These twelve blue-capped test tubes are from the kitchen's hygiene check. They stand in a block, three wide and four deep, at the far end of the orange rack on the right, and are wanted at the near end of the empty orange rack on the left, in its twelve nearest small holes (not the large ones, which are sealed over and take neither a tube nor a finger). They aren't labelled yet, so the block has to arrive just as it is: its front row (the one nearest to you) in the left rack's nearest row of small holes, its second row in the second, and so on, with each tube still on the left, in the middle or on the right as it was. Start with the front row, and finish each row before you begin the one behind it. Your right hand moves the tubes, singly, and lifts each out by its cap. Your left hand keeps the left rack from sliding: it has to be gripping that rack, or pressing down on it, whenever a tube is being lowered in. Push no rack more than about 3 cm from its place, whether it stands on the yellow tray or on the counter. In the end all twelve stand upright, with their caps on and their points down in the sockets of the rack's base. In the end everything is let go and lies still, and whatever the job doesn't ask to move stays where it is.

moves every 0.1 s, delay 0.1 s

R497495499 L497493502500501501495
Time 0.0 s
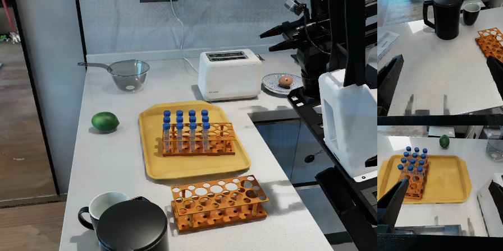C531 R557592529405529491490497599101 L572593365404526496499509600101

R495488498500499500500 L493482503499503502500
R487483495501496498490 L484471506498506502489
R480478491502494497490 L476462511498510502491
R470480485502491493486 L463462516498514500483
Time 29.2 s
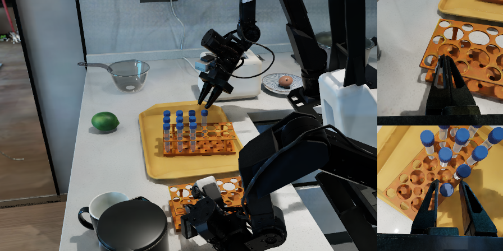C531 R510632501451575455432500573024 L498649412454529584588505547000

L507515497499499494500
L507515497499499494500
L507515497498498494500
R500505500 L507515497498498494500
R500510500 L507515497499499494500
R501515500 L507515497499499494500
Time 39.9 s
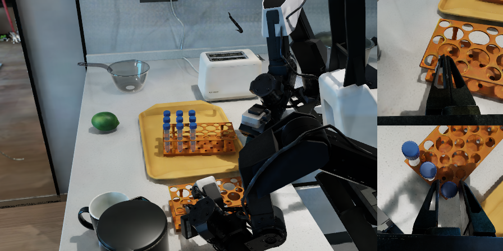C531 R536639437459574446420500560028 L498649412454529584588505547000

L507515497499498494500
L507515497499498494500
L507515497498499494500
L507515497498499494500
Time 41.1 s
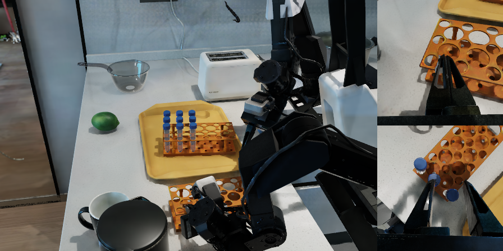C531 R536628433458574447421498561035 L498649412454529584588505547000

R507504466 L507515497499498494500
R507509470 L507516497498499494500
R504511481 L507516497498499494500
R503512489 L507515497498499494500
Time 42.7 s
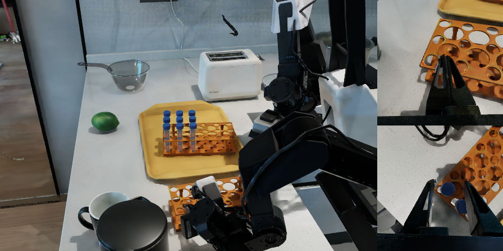C531 R539633420459574447420499560035 L498649412454529584588505547000

L507515497499499494500
R501505499500501499500 L507515497499498494500
R501511498 L507515497499498494500
R501515499 L507515497498499494500
R501514499 L507515497498499494500
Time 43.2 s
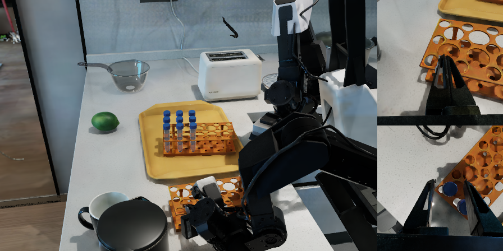C531 R539636419459574447421500561035 L498649412454529584588505547000

R501510499 L507515497498499493500
R502508500 L507515497499499494500
R502505500501500500492 L507515497499498494500
R503502499501500500492 L507515497499498494500
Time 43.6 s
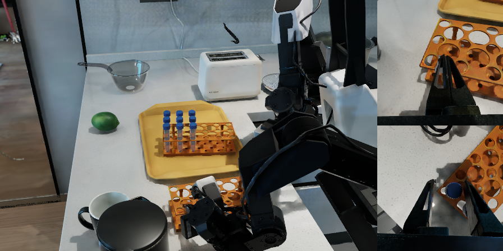C531 R540639418459574447421500561034 L498649412454529584588505547000

R503501499500500500478 L507515497498499494500
R501501500500500500482 L507515497498499494500
R500501500500500500490 L506515497498499494500
R500500500500500500491 L507515497499498494500
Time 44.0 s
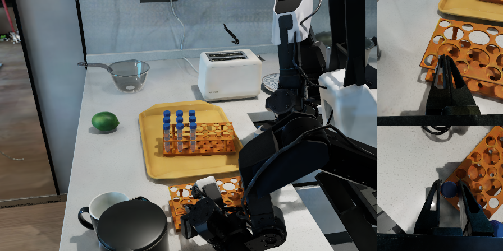C531 R540639418459574447421500561020 L498649412454529584588505547000

R500500500501500500491 L507515497499498494500
R500500500501500500491 L507515497498499494500
L507515497498499494500
L507515497498499493500
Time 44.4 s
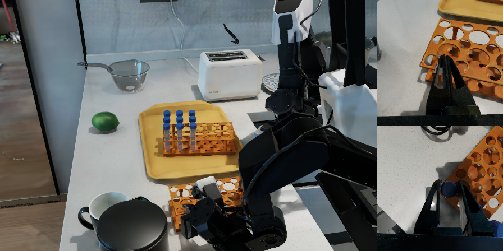C531 R540639418459574447421500561020 L498649412454529584588505547000

L506515497499498494500
L507515497499498494500
L507515497498499494500
L507515497498499494500
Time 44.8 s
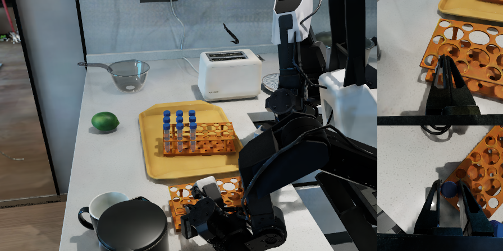C531 R540639418459574447421499561020 L498649412454529584588505547000

L507515497499499494500
L507515497499498494500
L507515497499498494500
L507515497498499494500
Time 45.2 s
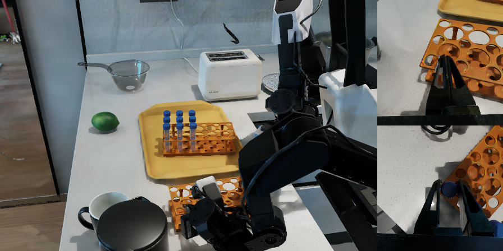C531 R540639418459574447421499561020 L498649412454529584588505547000

L507515497498499494500
L507515497498499493500
L507515497499498494500
L506515497499498494500
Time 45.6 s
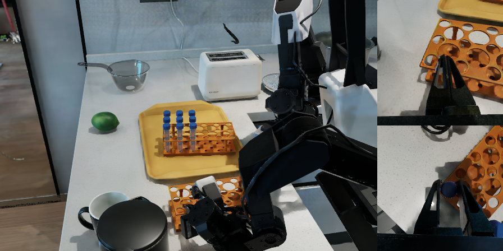C531 R540639418459574448421499561020 L498649412454529584588505547000

L507515497498499494500
L507515497498499494500
L507515497499499494500
L507514497499498494500
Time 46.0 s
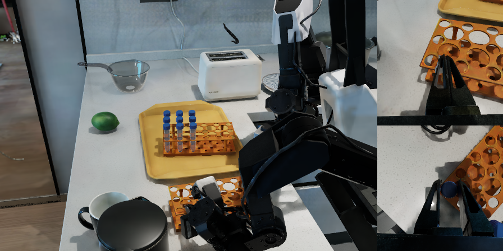C531 R540639418459574448421499561020 L498649412454529584588505547000

L507515497499498494500
L507515497498499494500
L507515497498499494500
L507515497499499494500
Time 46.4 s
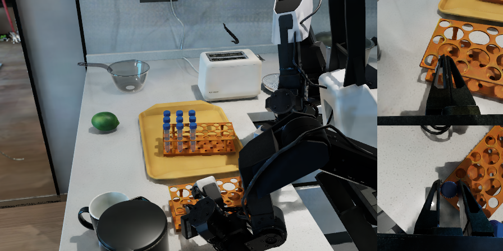C531 R540639418459574448421499561020 L498649412454529584588505547000

L507515497499499494500
L507515497499499494500
R500500500499500500514 L507515497499499494500
R500501500500500500505 L506515497499499494500
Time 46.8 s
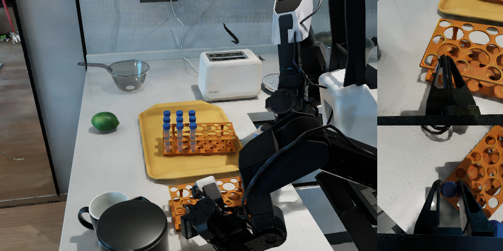C531 R540639418459574448421499561023 L498649412454529584588505547000

L507515497499499494500
L507515497498498494500
L507515497498498494500
L507515497499499494500
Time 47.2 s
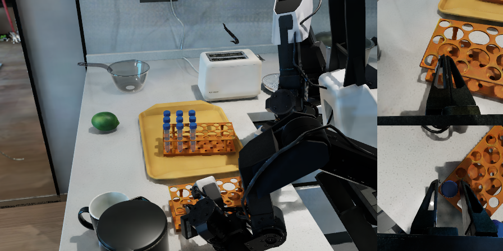C531 R540640419459575448421499561025 L498649412454529584588505547000

L507515497499499494500
R500492498 L507515497499499494500
R500485497499500500500 L507515497499499494500
R499478497 L507515497499499494500
R498472497 L507515497499499494500
R494470507 L506515497499499494500
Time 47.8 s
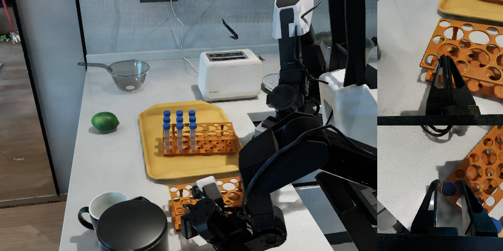C531 R540635418459575448421499561025 L498649412454529584588505547000

R490468516499501501500 L507515497499499494500
R481473532499503500500 L507515497498498494500
R474481545500504499500 L507515497498498494500
R469490553501504500500 L507515497499499494500
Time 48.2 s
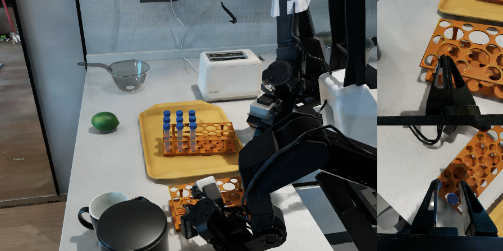C531 R534624428458574448422501563025 L498649412454529584588505547000

R469493553500504500500 L507515497499499494500
R469497553500505500500 L507515497499499494500
R468498553500505500500 L507515497499499493500
R469499552500505500500 L507515497499499493500
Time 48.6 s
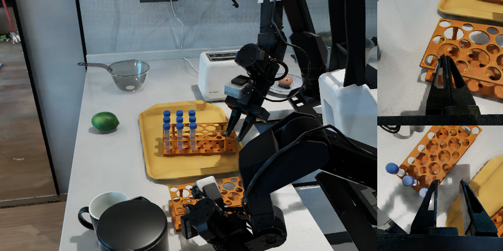C531 R524623445457575450425501566025 L498649412454529584588505547000

R469499553501505500500 L507515497498499494500
R469500553501505500500 L507515497498498494500
R468501553500505500500 L507515497498498494500
R471506551500505500500 L507515497499498494500
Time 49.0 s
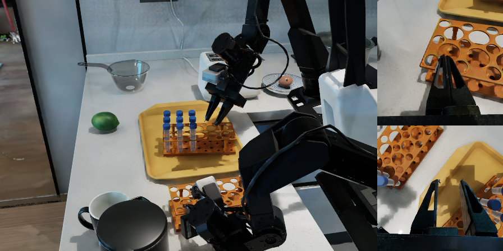C531 R512623464454575451428501569025 L498649412454529584588505547000

R473510549501505500500 L507514497499499494500
R479514538501504500500 L507515497498499494500
R484515529501504500500 L507515497498499494500
R493518515 L507514497499499494500
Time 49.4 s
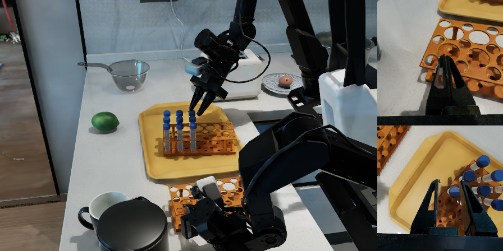C531 R502627481451575455432500573025 L498649412454529584588505547000

R498516507 L507515497499498493500
R501512501 L507515497499498493500
R501508501 L507515497498499494500
R500504501 L507515497498499494500
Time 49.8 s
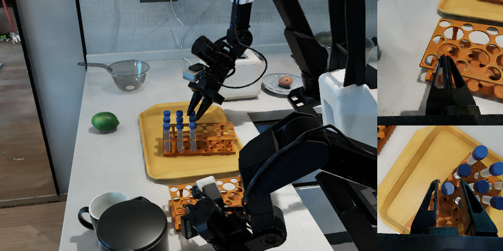C531 R502632482451575456433500574025 L498649412454529584588505547000

L507514497499499494500
L507514497499499494500
L507515497499499494500
L507515497499499494500
L507515497499499494500
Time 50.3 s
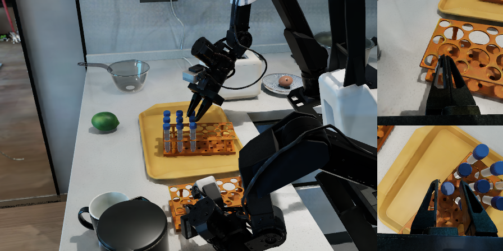C531 R501632482451575455433500574025 L498649412454529584588505547000

L507515497499498494500
L507515497499499494500
L507515497498499494500
L507515497498499494500
